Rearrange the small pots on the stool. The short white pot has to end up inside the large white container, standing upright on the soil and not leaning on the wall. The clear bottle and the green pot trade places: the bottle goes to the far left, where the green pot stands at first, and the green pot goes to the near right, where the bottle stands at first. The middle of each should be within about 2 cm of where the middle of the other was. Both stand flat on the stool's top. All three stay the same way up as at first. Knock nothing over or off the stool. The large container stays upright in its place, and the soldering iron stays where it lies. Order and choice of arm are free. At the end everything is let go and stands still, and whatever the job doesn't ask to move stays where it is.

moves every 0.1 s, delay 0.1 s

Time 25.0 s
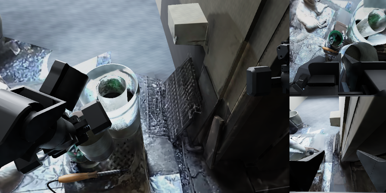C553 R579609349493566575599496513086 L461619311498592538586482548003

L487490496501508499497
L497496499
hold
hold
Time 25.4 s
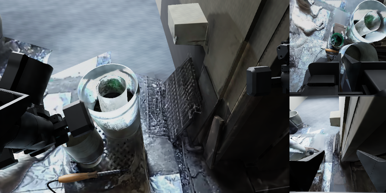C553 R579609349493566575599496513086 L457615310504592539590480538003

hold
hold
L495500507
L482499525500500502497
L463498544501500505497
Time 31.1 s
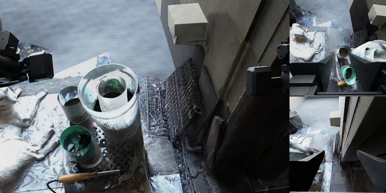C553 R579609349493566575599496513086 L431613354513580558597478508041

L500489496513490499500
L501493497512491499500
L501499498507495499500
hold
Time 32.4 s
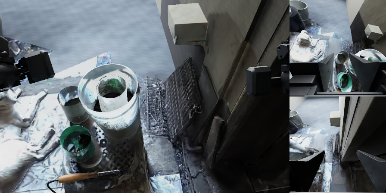C553 R579609349493566575599496513086 L432608351505569572595474518041

L535554460481488497500
L533559449480486500500
L528556443481486503500
L519548445484488506500
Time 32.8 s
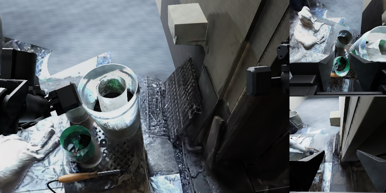C553 R579609349493566575599496513086 L444629334495585553591482538041

L511536454489491507500
L505522471494494506500
L501508488498497502500
L500501498
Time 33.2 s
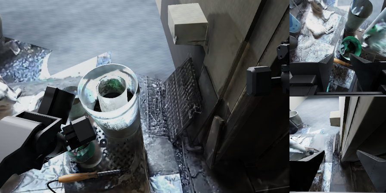C553 R579609349493566575599496513086 L447642318482590540587495550041

hold
hold
hold
L499505502
L497510505
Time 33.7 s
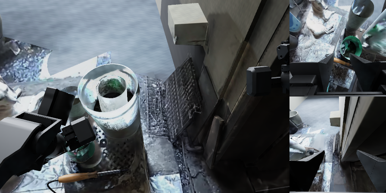C553 R579609349493566575599496513086 L447642318482590540586495550041

L497513507
L497513507
L496514506
L497510504
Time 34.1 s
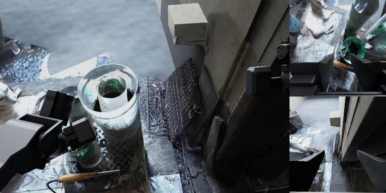C553 R579609349493566575599496513086 L445647320482590540586495550041

L498510504
L498511506500500501500
L497514506
L496514506
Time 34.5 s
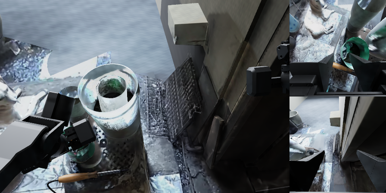C553 R579609349493566575599496513086 L445651322482590540586496550041

L497509504
L498507503
L499508504
L500506502500500500460
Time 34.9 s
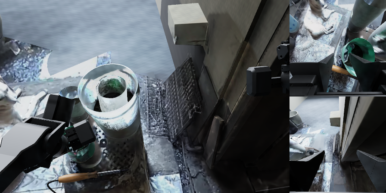C553 R579609349493566575599496513086 L444655323481590540586496550041

L500502501500500500460
L500500500500500500475
hold
hold
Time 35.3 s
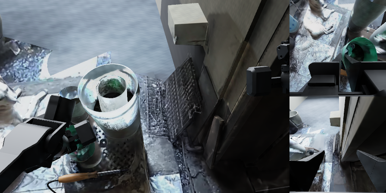C553 R579609349493566575599496513086 L444656324481590540586496550003

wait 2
L507487494500501501498
L514475488500502502498
L524466480500504503498
L530465474500504504498
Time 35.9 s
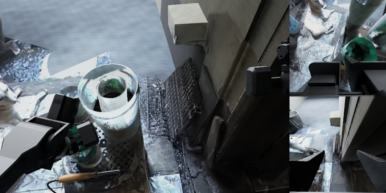C553 R579609349493566575599496513086 L447650320480590539588498548003

L530468473500504504498
L527473475500503504498
L514485486
L504494496
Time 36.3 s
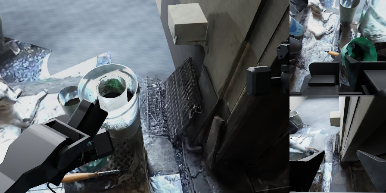C553 R579609349493566575599496513086 L458639310477589540590504543003

L499499502
hold
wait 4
L512507509502499498498
L541525526505496493498
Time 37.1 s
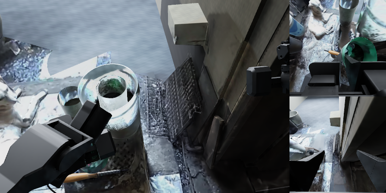C553 R579609349493566575599496513086 L459639310477588541590504543003

L566542535506493489498
L559539526505493490498
L529520511503497495498
L506505502
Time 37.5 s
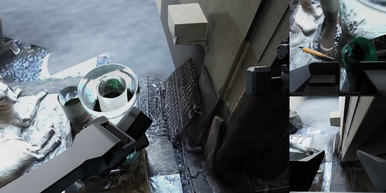C553 R579609349493566575599496513086 L479652320484588545586490550003

hold
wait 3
L500502500
L500503500
L500504500
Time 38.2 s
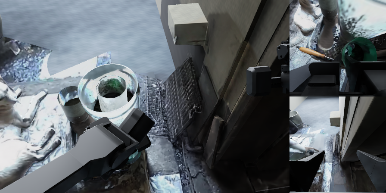C553 R579609349493566575599496513086 L480653320484587546586490550003

L500505500
L500506500
L500504500499499500498
L500504500
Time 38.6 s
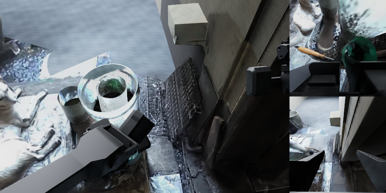C553 R579609349493566575599496513086 L480654320484587546586490550003

L500504501
L500505500
L500504499
L500504500
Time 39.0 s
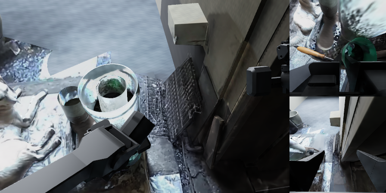C553 R579609349493566575599496513086 L480656320483588545586490550003

L500505500
L500500500
L500500500
hold
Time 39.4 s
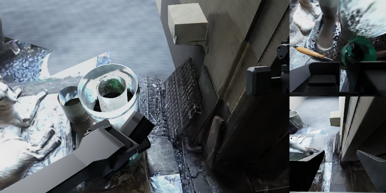C553 R579609349493566575599496513086 L480656320483587546586490550003

hold
L500500499500500500532
L500498500500500500532
L500484495500501500525
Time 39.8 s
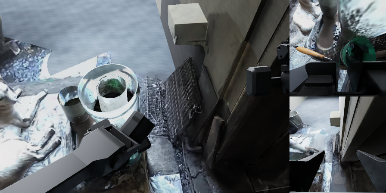C553 R579609349493566575599496513086 L480656320484587546586490550020

L501469491
L500456484500507500535
L497450479500511500536
L493458478500514501522
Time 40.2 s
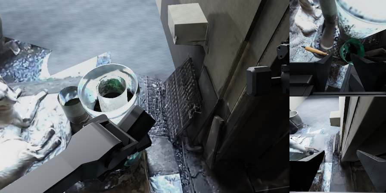C553 R579609349493566575599496513086 L480642316486587547588489546059

L492467480500514501500
L495484489500509500500
L499495496500503500500
hold
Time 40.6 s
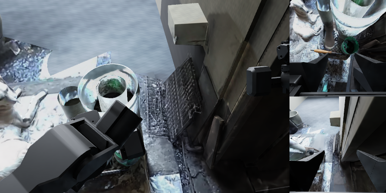C553 R579609349493566575599496513086 L478631310494587549595490531070

hold
hold
hold
hold
